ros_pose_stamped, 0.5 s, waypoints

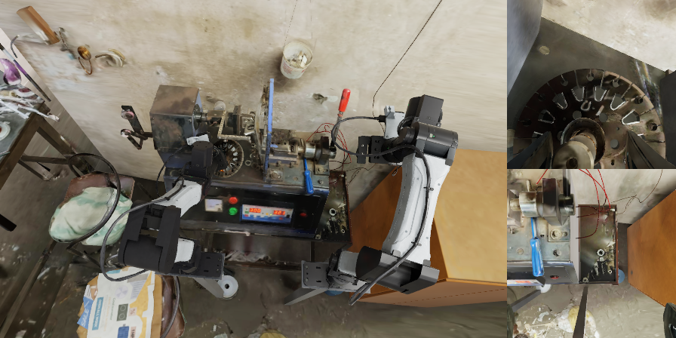R 274 -276 634, 46 0 -89, 1 -100 0, 98. L 359 189 429, 82 -9 -57, 17 -90 39, 49. Camera -150 33 1266, 48 2 -88, 8 -100 2
right_pose: {position: {x: 0.2736, y: -0.2758, z: 0.6341}, orientation: {x: 0.972, y: 0.003, z: 0.235, w: 0.001}}
right_gripper: {position: 0.0982}
left_pose: {position: {x: 0.3592, y: 0.1894, z: 0.4288}, orientation: {x: 0.870, y: 0.168, z: 0.442, w: 0.139}}
left_gripper: {position: 0.0486}

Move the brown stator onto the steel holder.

left_pose: {position: {x: 0.3583, y: 0.1899, z: 0.4267}, orientation: {x: 0.872, y: 0.169, z: 0.439, w: 0.137}}
left_gripper: {position: 0.0039}
